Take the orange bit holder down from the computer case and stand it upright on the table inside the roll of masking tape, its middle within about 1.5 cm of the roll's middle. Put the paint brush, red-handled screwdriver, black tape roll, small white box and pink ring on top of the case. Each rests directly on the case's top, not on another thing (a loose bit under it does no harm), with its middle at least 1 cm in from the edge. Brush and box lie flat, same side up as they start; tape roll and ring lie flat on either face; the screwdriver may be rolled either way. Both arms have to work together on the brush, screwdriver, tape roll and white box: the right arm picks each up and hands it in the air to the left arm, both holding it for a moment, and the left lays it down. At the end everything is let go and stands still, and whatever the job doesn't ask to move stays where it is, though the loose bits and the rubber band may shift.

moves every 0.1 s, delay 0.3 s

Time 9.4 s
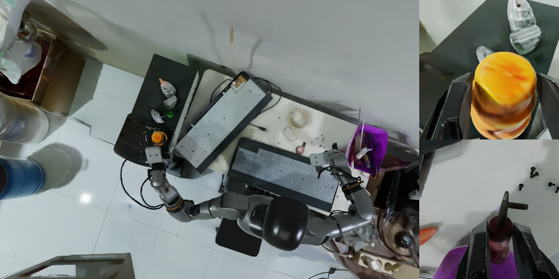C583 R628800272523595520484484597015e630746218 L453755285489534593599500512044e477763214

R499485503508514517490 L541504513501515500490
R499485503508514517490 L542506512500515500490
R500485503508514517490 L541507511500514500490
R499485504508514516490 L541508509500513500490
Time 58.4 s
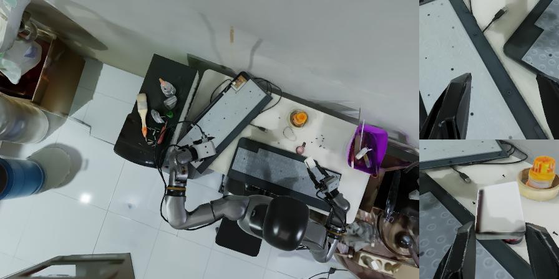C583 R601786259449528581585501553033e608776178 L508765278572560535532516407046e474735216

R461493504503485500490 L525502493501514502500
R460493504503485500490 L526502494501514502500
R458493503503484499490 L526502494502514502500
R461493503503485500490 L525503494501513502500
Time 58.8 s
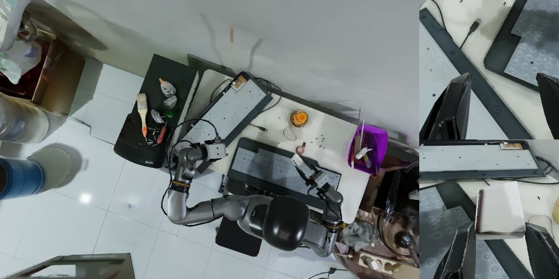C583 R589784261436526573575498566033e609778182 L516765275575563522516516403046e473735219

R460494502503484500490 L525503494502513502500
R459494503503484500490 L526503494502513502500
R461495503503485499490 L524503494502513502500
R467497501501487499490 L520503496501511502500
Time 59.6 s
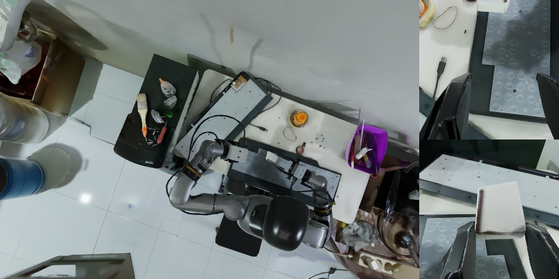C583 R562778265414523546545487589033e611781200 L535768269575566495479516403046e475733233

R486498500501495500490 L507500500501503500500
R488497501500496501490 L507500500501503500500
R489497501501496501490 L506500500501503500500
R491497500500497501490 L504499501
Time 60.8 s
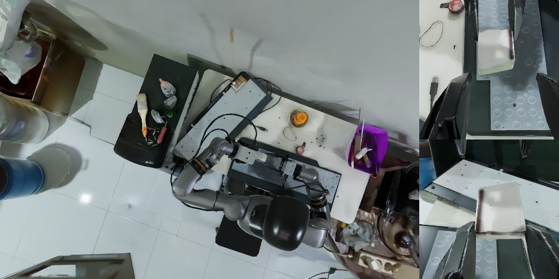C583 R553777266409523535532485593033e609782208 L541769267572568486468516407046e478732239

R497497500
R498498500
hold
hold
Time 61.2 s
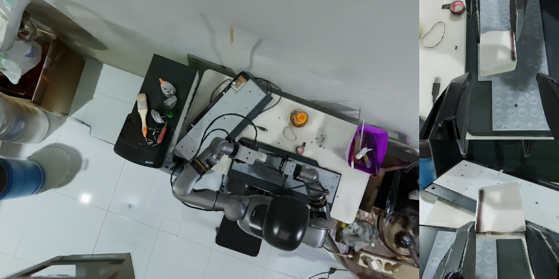C583 R553777266409523535532485593033e609782208 L542769267572568487468516407046e478732239

hold
L506506500
L512511499
L512513498
L510512497
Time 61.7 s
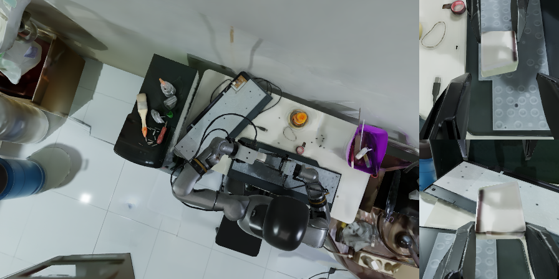C583 R552777266409523535532485594033e609782208 L542769268573568487468516407046e478732239

L509510498
L508509498
L505506498
L504506498
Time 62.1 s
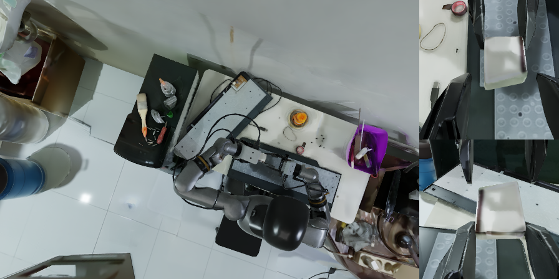C583 R552777266409523535532485594033e609782208 L546772268573567488469516406046e479732243

L505506497
L506507497
L506506497
L503505498
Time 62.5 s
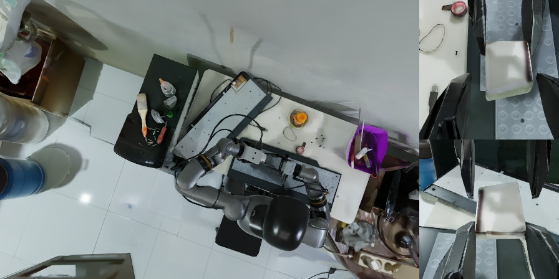C583 R552777266409523535532485594033e609782208 L548774268573567488470516406046e480731245

L501503498
L500502498501501500460
L500501498501501500460
L500500499501501500468
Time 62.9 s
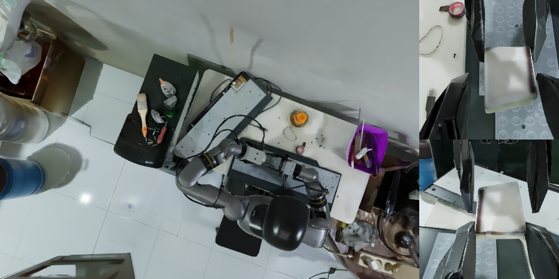C583 R552777266409523535532485594033e609782208 L550776267573567487469516406046e481731246

L500500499501501500468
L500500499501501500468
hold
hold
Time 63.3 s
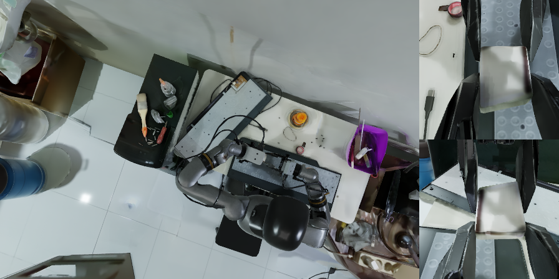C583 R552777266409523536533484593033e609782208 L550776267573567487469516406033e481731246

hold
hold
R500500499500499500516
R500500499500499500516
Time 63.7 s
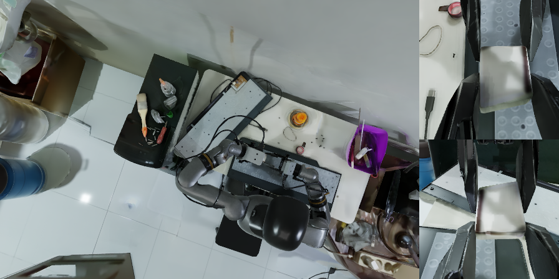C583 R552777266409523535532484593033e609782208 L550776267573567487469516406033e481731246

R500500500500500500513
hold
hold
hold
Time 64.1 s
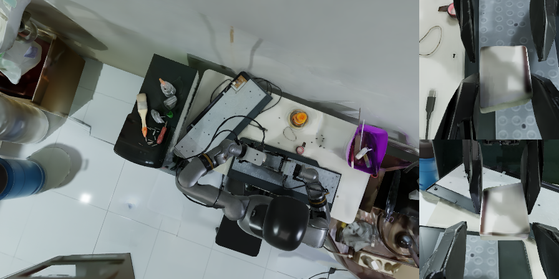C583 R552777265409523534531485594047e609782208 L550776267573568487468517407033e481731246

hold
R514499496499502500500 L487497503500497499490
R529498492499504500500 L474493506500493499490
R534496491499505500500 L471492507501492499490
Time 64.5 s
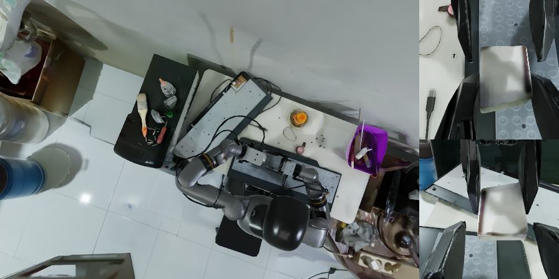C583 R552777266409523534531484594048e609782208 L550776267573568487468517407033e481731246

R534497493499509501500 L469493507501488498490
R536500495498513501500 L466492507502483497490
R538502496498514500500 L465492506502481496490
R536502497499514500500 L468493504501482497490
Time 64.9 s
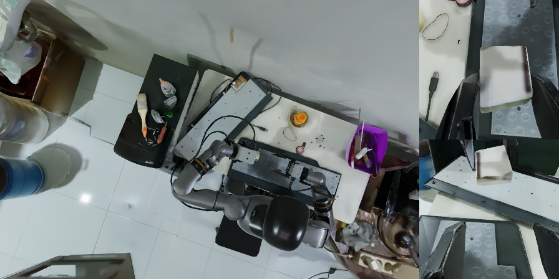C583 R559777263410524537535487593048e612781203 L543774268574567492475517405033e478732239

R535503497498514500500 L469493504500483497490
R535504497498514500500 L469493504500482497490
R536503497498514499500 L469493504500481496490
R536504496498514500500 L468493505500481496490
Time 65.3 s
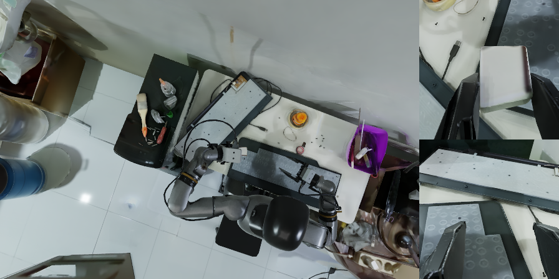C583 R572778262417525551550491586048e613779193 L530771271577563512498520402033e474733226

R537506496497515500500 L467493505500481496490
R537506496497515500500 L467493506500481496490
R537506496497515499500 L467494505500481496490
R538506496496515499500 L466494505500480496490
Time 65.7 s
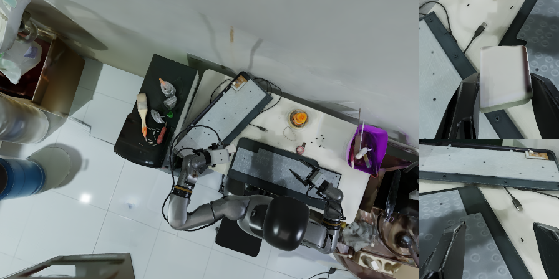C583 R585781260428526564565494575048e612777185 L518768273574559533525522406033e474735213

R538507496496515499500 L465495505500480497490
R538508495496515500500 L465495506500479497490e504506486
R538509494496515500500 L464496506500479497490e504507488
R537508494497515500500 L464496505500479496490
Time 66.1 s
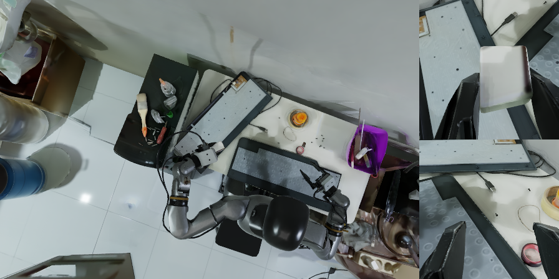C583 R596783258440529575577497563048e610776180 L506765275567555550547522414033e476736206

R537508494497516500500 L463498504499479496490
R538508493497516500500 L463497505500479496490
R538509492497516500500 L463498505500479496490
R538509492497516500500 L463498504500479497490
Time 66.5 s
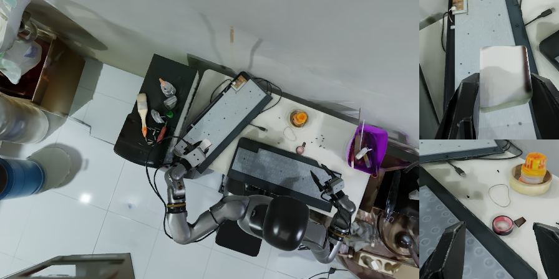C583 R608786257453532583587500549048e609775177 L494764277555551566567520429033e477738202

R538509492496516499500 L462498504500479497490
R538510491496516499500 L462499503500479497490
R538511490496516500500 L461499503501479497490
R538511490496516500500 L462499503501479497490
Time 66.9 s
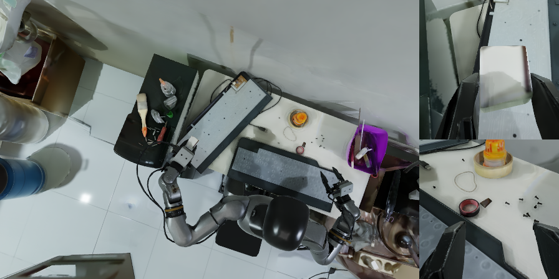C583 R619788255467534588594502535048e608775175 L483763279541549577582517445033e478739200

R539511490496516499500 L462500503500479496490
R539511490496516499500 L462501502500479496490
R539511489496517499500 L462501502500479497490
R538511488496517499500 L462502502500479497490
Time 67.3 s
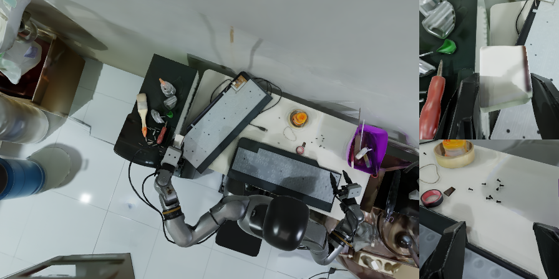C583 R631791253484537592599503516048e608775175 L469762281521546586594514470033e478739199

R538511488496516499500 L462502502500479497490
R538511488496516499500 L462502502500479497490
R539512488495516499500 L462503501500479497490
R539511487495517499500 L462503500500479496490
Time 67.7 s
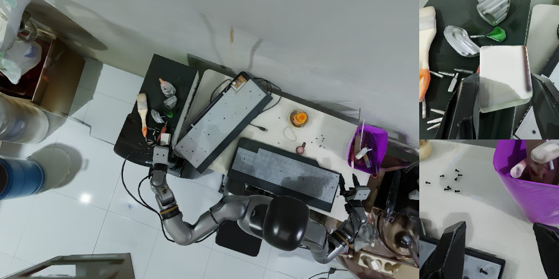C583 R642794251499539592600504499048e608775176 L458762282503545589599510491033e478740201

R539511486495517499500 L462503500500479496490
R538510486496516498500 L462503500499479497490
R527507488497511498500 L475503499499486498490e497505509
R525506489497510498500 L477503498499487498490e497506509
